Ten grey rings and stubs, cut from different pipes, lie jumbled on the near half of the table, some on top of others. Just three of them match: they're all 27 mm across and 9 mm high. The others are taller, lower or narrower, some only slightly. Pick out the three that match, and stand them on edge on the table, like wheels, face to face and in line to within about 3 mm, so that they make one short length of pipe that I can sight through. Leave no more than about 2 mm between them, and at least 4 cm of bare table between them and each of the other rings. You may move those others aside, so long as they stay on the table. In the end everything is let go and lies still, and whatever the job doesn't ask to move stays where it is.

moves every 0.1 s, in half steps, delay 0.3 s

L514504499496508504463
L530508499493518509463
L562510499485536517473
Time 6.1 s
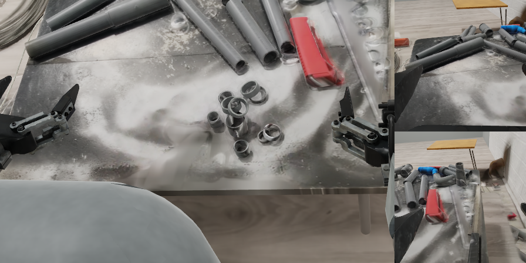C555 R523650357500529596600503500102e526622194 L418646373528527592596501471102e368623219

L588516498480552526491
L600512499483560532500e393502658
L602514501483564536500e400494691
L602520499485566537500
L601518503489566537500
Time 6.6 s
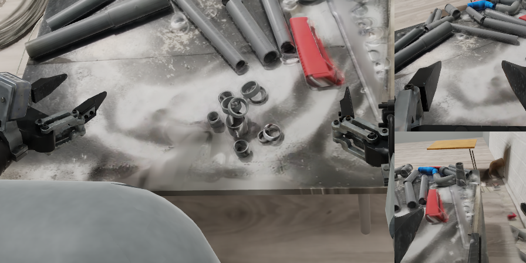C555 R523650357500529596600503500102e526622194 L435651371551547572578509439066e354621240

L601522503493568539500
L591530506498570544500e490356780
L597534502498574546500e548372755
L595536506500578550500e594394733
L571526514504562542500e597420676
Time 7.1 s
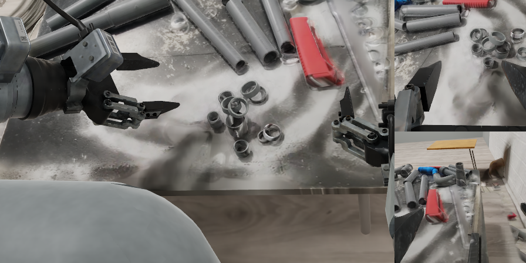C555 R523650357500529596600503500102e526622194 L461656368564570532529518406066e340608293

L546514520506540528500e578442612
L515508515503516512500
L503506506
L498502504
hold
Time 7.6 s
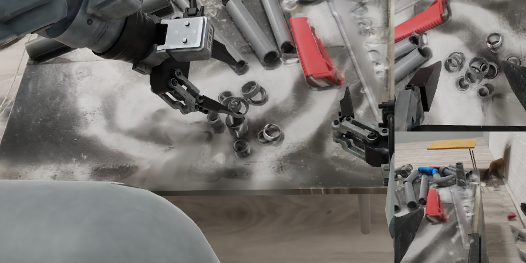C555 R523650357500529596600503500102e526622194 L477662369552585508482520404066e353592328

hold
hold
L502504496498504502468
L501508492494508504468
L501514494495508506478
L500520496496508504494
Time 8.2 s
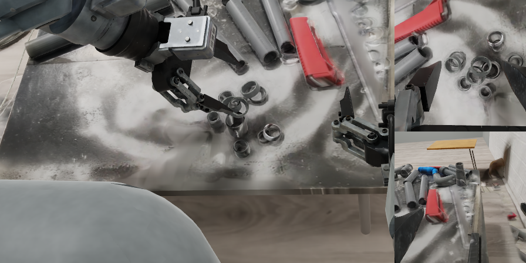C555 R523650357500529596600503500102e526622194 L477662368551586506480518404048e354591330

L500524496498506502500
L498528498498502502500e507488511
L500524498e507488509
L498520500
L500512502
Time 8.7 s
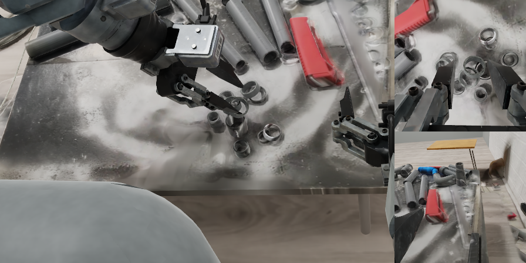C555 R523650357500529596600503500102e526622194 L477667367549587501475515404035e357590332

L500510498
L500506498500500502486
L500504498500500502486e502494504
L500502500500500500490
hold
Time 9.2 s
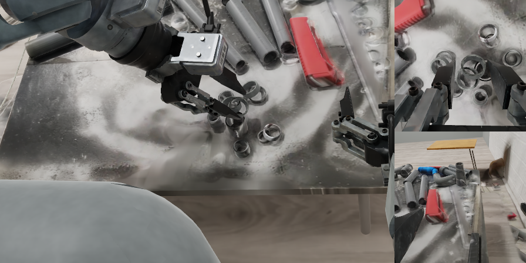C555 R523650357500529596600503500102e526622194 L477670367548588501475515404031e357589333

hold
hold
L498502500500500500506
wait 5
L494496501506508499500
L488490501512518499500
L476478504528536500500
L470468505540552499500
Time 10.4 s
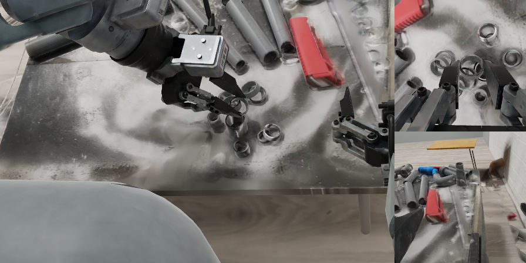C555 R523650357500529596600503500102e526622194 L476670367549587501471518406026e355587333

L464468503544560500500
L462472503546560502500
L460482503549560504500
L462490501551560506500
L462496499549560508500
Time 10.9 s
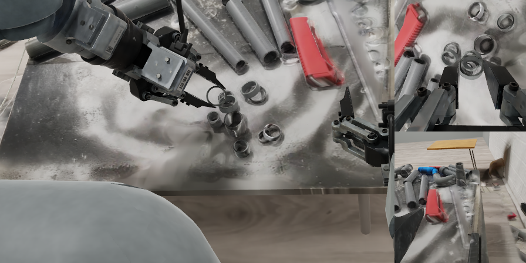C555 R523650357500529596600503500102e526622194 L467664370551586510432547443026e347579329

L464496499549560510500
L464496503549558514500
L464496501550556516500e469494467
L464494501550558516500e469496465
L464498497548556518500
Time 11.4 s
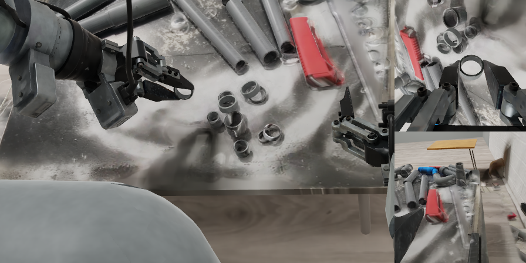C555 R523650357500529596600503500102e526622194 L456663372551583523414550512026e338572322

L464500499550556522500
L466500499550556522500
L470510499540546521500
L474520498532538519500
L490528497519522512500
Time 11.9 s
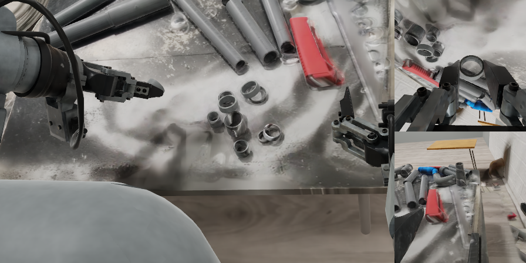C555 R523650357500529596600503500102e526622194 L447663374550580534427518566026e333570316

L496534496506508505500
L502528498
L502520500
L504508502
L504502502
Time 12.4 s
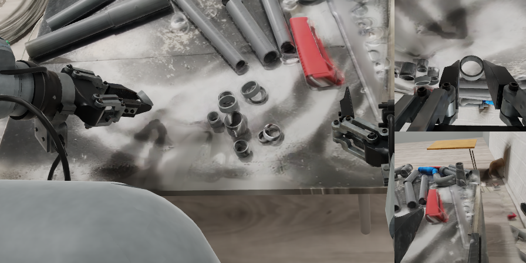C555 R523650357500529596600503500102e526622194 L443670374548579537439500580026e332570315

L504498502
L506498499
L506496499
L504498500
hold
hold
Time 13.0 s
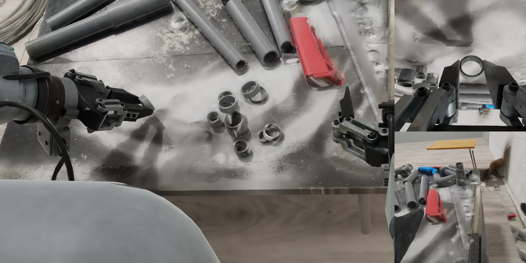C555 R523650357500529596600503500102e526622194 L443671374549579537440500580026e332570315

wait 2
L500504500
L500510500
L498514500
L494518501
L494518501
L496514498
L498510500
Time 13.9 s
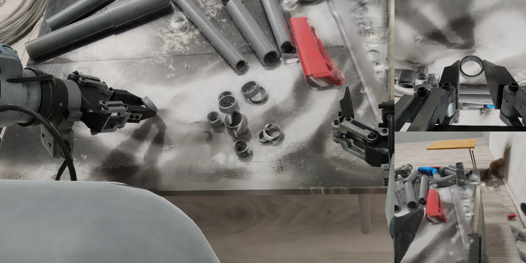C555 R523650357500529596600503500102e526622194 L444673374549579537440500580026e333571316

L496510502
L496510502
L496510500
L496508500
L494508501
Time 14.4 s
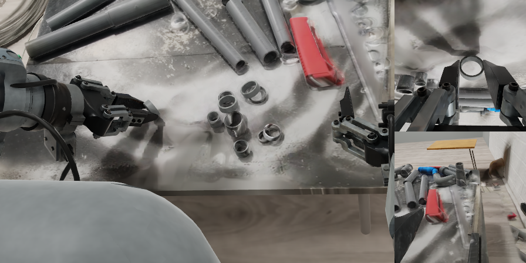C555 R523650357500529596600503500102e526622194 L444675374549579537440500580026e333572316

L496508500
L496510500
L500500500
L500500500500500500500
hold
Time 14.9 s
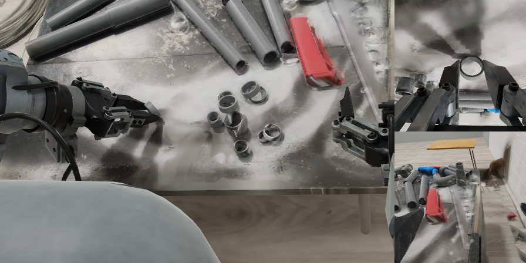C555 R523650357500529596600503500102e526622194 L444676374549578538440500580026e333572316

hold
hold
hold
hold
hold
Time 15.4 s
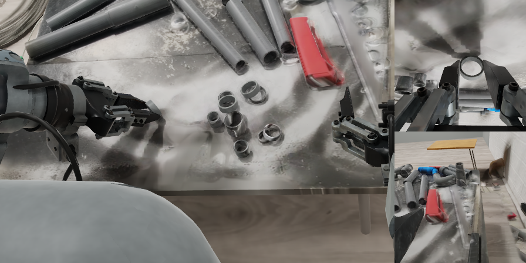C555 R523650357500529596600503500102e526622194 L445676374549578537440500580026e334572317

hold
L498500500500500500514
L498500500500500500513
L498500502500500500510
hold
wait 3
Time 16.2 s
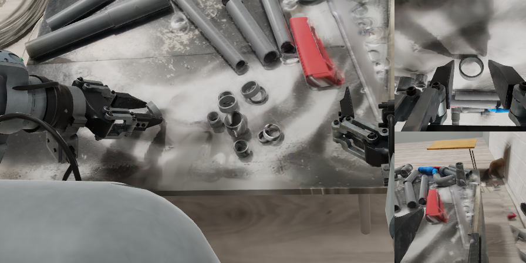C555 R523650357500529596600503500102e526622194 L444676374550579537440500580038e333572316

L496492498
L492484495
L491468491
L491456487
L501450492496492494500
L512452495489484489500
L524462498476468480500
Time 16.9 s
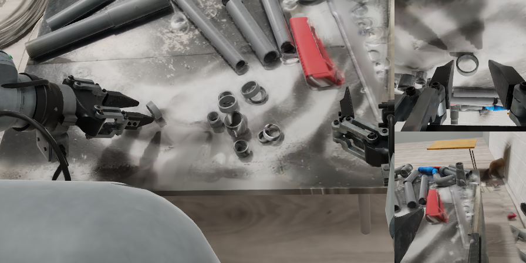C555 R523650357500529596600503500102e526622194 L441670372549579537439501579038e331570313

L528470500465454471500
L532482499459450467500
L532494499455446468500
L530500503455444470500
L530500501453446470500e508532503
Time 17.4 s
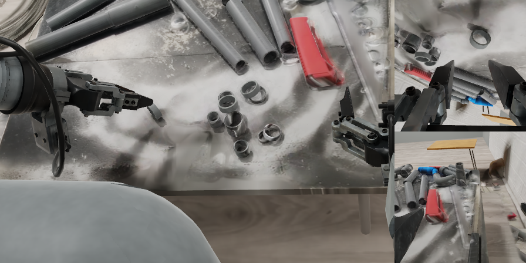C555 R523650357500529596600503500102e526622194 L447663371554577533419537546038e330571312

L528500500451446472500e508532503
L528500502451446472500
L532500501451448472500
L528502502450448474500
L528500502448446476500
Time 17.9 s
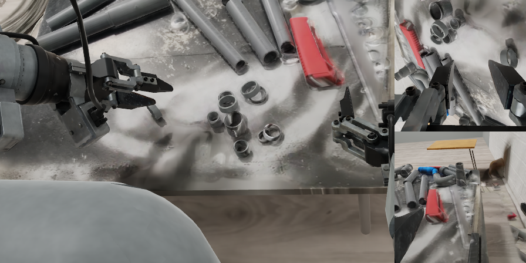C555 R523650357500529596600503500102e526622194 L454663371559576528424564487038e332576313

L530500501448446476500
L532500499448448476500
L530502499446448479500
L530500501446448481500e518546498
L530498501444448481500e518550496
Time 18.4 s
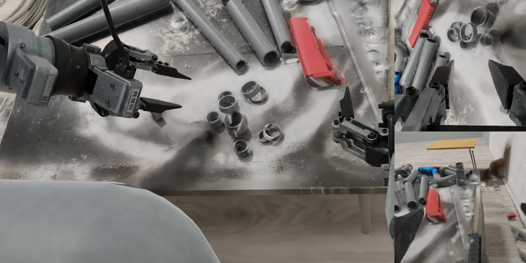C555 R523650357500529596600503500102e526622194 L462663371564574521466551421038e336584315

L532500499442448481500
L530500503444450483500
L530508501444452485500
L526514502444452485500
L520516500461466489500
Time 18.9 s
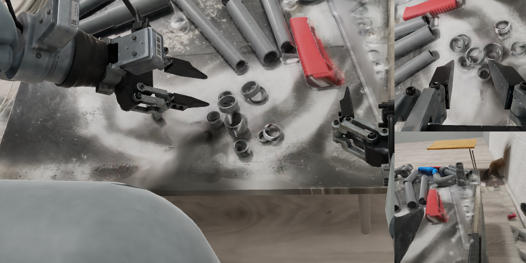C555 R523650357500529596600503500102e526622194 L468663370567573514511509401038e340592315

L512516501475478494500e509502509
L508506501488490497500e503488514
hold
hold
hold
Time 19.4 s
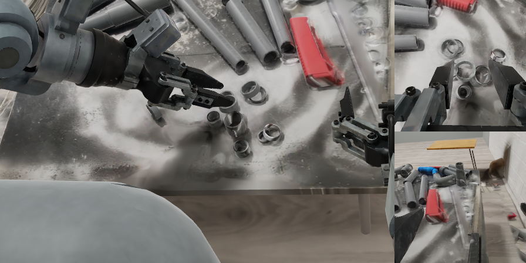C555 R523650357500529596600503500102e526622194 L473666370570571510537477410038e344599315

hold
L502506500
L502514500
L502520500
L502526496e501482516
L502522496e500476520
